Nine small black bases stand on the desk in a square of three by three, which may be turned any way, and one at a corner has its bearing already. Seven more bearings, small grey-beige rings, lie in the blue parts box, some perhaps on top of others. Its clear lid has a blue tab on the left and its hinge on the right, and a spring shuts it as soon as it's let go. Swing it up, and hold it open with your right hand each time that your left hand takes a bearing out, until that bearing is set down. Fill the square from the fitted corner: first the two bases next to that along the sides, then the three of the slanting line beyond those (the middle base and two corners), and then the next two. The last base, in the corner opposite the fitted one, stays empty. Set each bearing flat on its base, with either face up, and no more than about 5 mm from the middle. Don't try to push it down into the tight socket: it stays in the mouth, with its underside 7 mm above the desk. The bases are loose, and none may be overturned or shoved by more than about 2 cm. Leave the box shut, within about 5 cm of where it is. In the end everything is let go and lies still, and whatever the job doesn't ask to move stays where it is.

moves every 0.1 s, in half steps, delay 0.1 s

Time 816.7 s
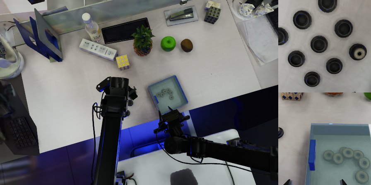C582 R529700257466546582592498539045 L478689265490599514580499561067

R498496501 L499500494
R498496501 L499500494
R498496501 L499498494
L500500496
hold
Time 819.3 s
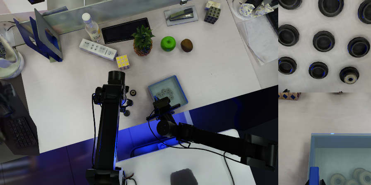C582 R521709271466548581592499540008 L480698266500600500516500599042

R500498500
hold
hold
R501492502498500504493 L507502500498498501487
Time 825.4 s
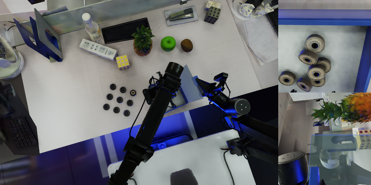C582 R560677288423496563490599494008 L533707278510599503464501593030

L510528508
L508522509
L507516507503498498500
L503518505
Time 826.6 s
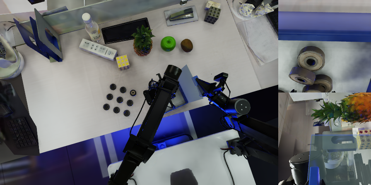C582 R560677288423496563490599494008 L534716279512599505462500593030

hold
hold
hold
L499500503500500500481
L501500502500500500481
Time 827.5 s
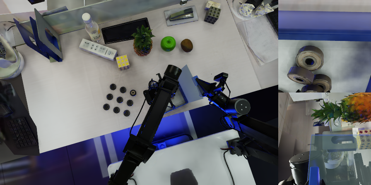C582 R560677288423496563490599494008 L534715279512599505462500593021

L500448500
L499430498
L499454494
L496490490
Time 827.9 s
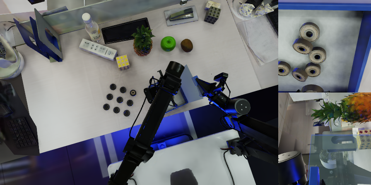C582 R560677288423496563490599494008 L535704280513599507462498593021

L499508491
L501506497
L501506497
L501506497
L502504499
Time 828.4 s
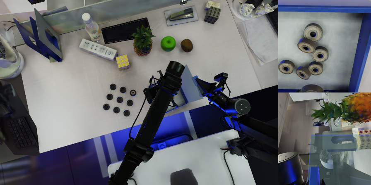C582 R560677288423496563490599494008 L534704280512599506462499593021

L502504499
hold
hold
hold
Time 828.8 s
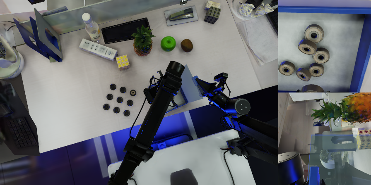C582 R560677288423496563490599494008 L534704279512599505462500593021

L473502502499496498490
L445506503499492498490
L429502506503490498490
L423496512506490499490
L427496512506492499490
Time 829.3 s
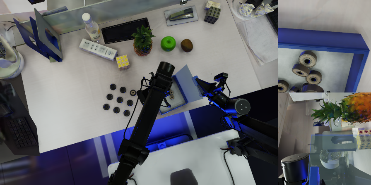C582 R560677288423496563490599494008 L522707279512599505456501590021

L432500508505494497490
L430500508505492497490
L430500508505492497490
L428500509503492498490
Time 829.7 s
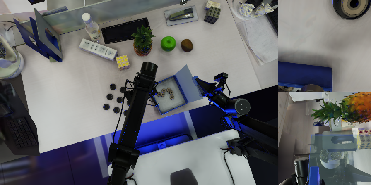C582 R560677288423496563490599494008 L509708280513599506450501587021

L430500508503494498490
L429502506504494500490
L429500506504492500490
L429500506503492498490
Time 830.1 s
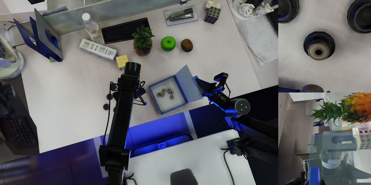C582 R560677288423496563490599494008 L496709281513599507445501583021

L433500506503494498490
L455498504
L467504504
L472510503
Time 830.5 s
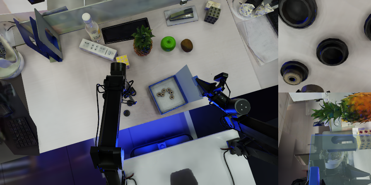C582 R560677288423496563490599494008 L486710281514599508442502581021

L469512503
L476508503
L483512503
L489514502
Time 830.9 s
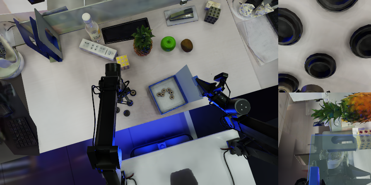C582 R560677288423496563490599494008 L482712281514599509442501581021

L491516501
L489516502
L489516502
L488516500
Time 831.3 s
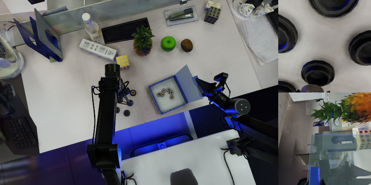C582 R560677288423496563490599494008 L481715281514599509443501582021

L491512501
L494506501
L497502502
hold
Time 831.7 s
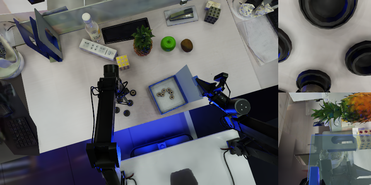C582 R560677288423496563490599494008 L480716281514599509443501582021

hold
hold
hold
L500504500
L500508500
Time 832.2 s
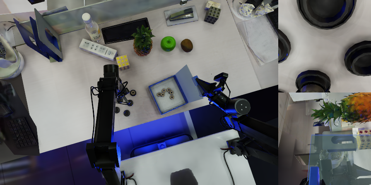C582 R560677288423496563490599494008 L480716282514599509443501582021

L499506498500498500514
L499504498500498500511
L499490498500498500507
L500476500
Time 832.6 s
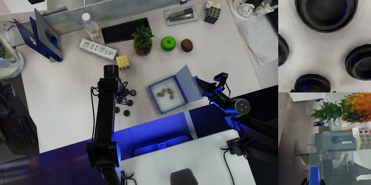C582 R560677288423496563490599494008 L480717282514599509443501582031

L525450499498496501500
L550428498499490503500
L567440494499488503500
L573464493498488504500
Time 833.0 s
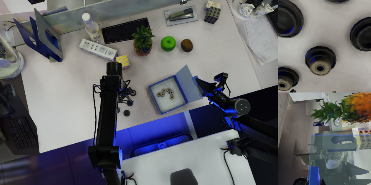C582 R560677288423496563490599494008 L487708282514599510440500580031

L566488493495488503500
L565496495498488504500
L565502495498488504500
L568502496498488504500
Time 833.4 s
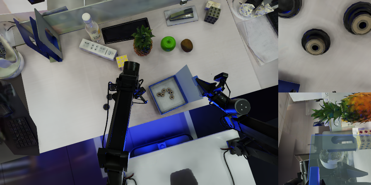C582 R560677288423496563490599494008 L501706281512599509436500577031

L569502498498488504500
L568502496498486504500
L565502495498486504500
L566502497498488504500
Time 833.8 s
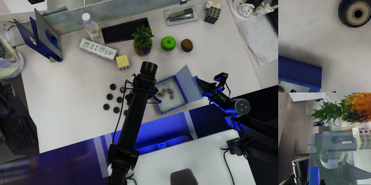C582 R560677288423496563490599494008 L513707281510599509432500574031

L538502498498492504500
L535502495498492504500
L537500496498492504500
L537500499499490503500
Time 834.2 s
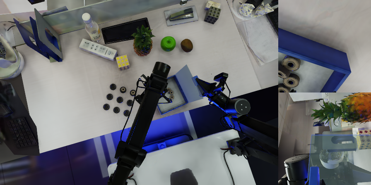C582 R560677288423496563490599494008 L523707281508599509429499570031

L526500493498494501500
L517498497
L516500500499496503500
L518502498498496504500
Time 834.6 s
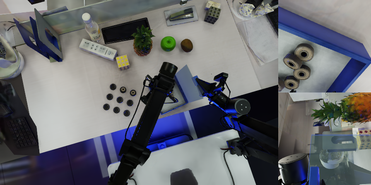C582 R560677288423496563490599494008 L528707281508599509427500569031

L518500496
L514500496499496503500
L512500497
L515500498499496503500
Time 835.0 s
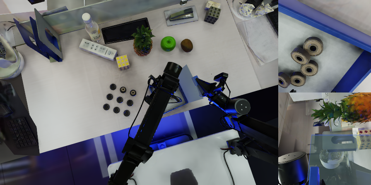C582 R560677288423496563490599494008 L531708281507599508427500568031

L512498497
L507500496
hold
hold
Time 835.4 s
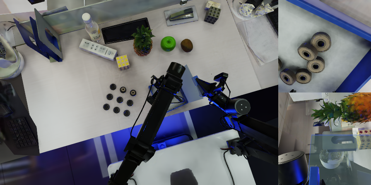C582 R560677288423496563490599494008 L533708281507599508426500567031

hold
hold
hold
hold
hold
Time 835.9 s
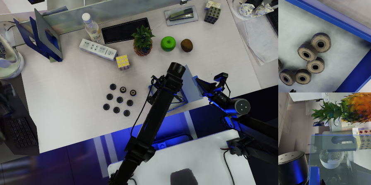C582 R560677288423496563490599494008 L533708280506600508426499567031

hold
L500516500
L498528501
L498532501
L500524504
L500518504
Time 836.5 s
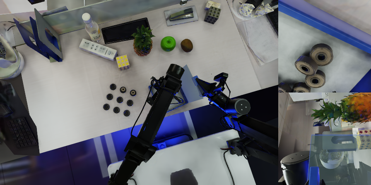C582 R560677288423496563490599494008 L533713280505600506426499567031

L500510504
L499510503
L499510503
L499510503
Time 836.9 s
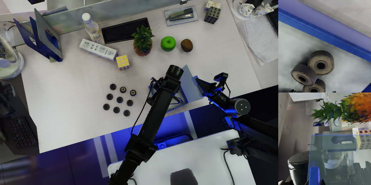C582 R560677288423496563490599494008 L533716280505600507426499567031

L499508503
L499508503
L498504504
L498500504
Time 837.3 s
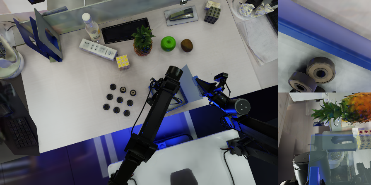C582 R560677288423496563490599494008 L533718280505600507426499567031

hold
hold
hold
L498500504
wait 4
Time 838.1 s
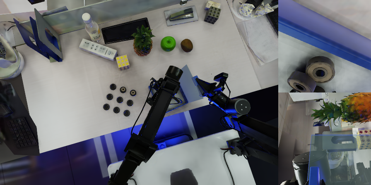C582 R560677288423496563490599494008 L533718280506600508426499567031

L500500500500500500480
L500500500500500500480
L502500496499500498489
L504500495499500498491
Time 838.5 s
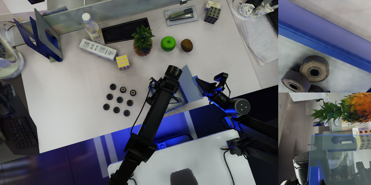C582 R560677288423496563490599494008 L532718281505599509425498566021

L504486495499500498491
L504472495497500499491
L503440498
L500418500
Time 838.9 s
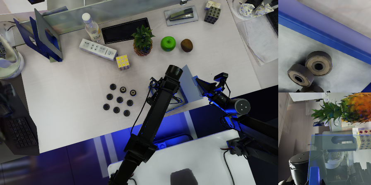C582 R560677288423496563490599494008 L533712281506599508425499567021

L498446497
L498484492
L499504494
hold
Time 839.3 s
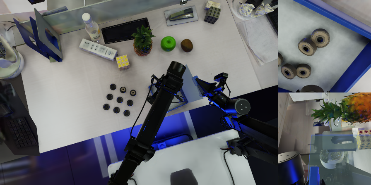C582 R560677288423496563490599494008 L533705281506600508426499567021

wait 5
L476502491502506499490
L450506484502512499490
L437500482505518497490
L433494490509518495490
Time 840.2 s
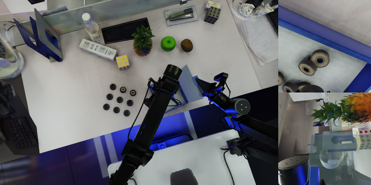C582 R560677288423496563490599494008 L528708277506600505428501570021

L436498488507520496490
L440500485507520496490
L438502484505520497490
L436500483505520497490
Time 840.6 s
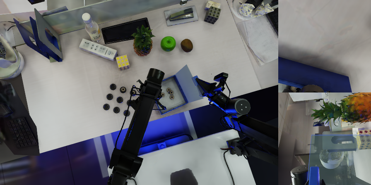C582 R560677288423496563490599494008 L513709273509599506436501577021

L436502483505522497490
L437502482505522497490
L437502482505522497490
L440502483505520497490
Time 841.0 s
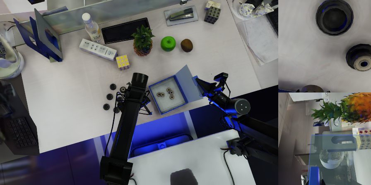C582 R560677288423496563490599494008 L501710268512599506446502584021

L462498491505514497490
L470506493504508500490
L473512493504504500490
L470514493
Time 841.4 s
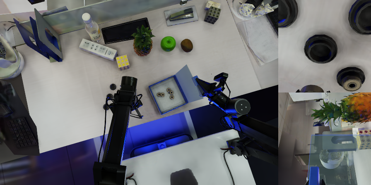C582 R560677288423496563490599494008 L495711266513599506450501587021

L477508497
L486508499
L491508501
L491510501
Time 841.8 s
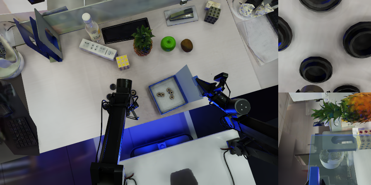C582 R560677288423496563490599494008 L491714265513599506450501587021

L490510499
L490512499
L490512499
L493508500
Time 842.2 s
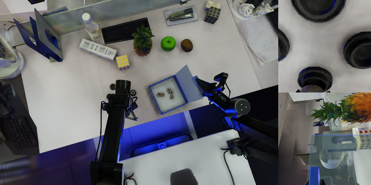C582 R560677288423496563490599494008 L490716264513599507450501587021

L496502500
hold
hold
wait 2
L499502503
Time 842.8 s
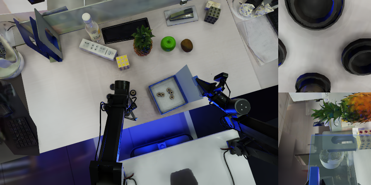C582 R560677288423496563490599494008 L489717264513599507451500587021

L501506502
L501506502500502500514
L500504500500500500511
L500490500500500500507
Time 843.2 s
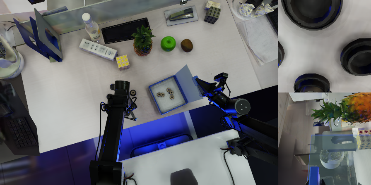C582 R560677288423496563490599494008 L489717265513599508451500587031

L500478500
L519452505500506507500
L541430510502512518500
L557444509501516521500
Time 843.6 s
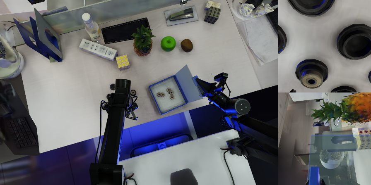C582 R560677288423496563490599494008 L491712266511599508454498589031

L558468507500512519500
L554494507498508520500
L557504509498508520500
L558506511500510519500
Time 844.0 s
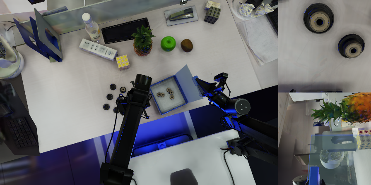C582 R560677288423496563490599494008 L505705269500600509464491593031

L557506512502510518500
L556504515503508520500
L556504515503508520500
L532504506499504514500
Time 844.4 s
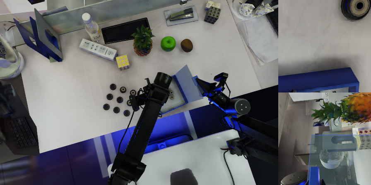C582 R560677288423496563490599494008 L516706272492599511472487595031

L526504505498504513500
L529502508501504513500
L530506510501506513500
L520504502501504509500
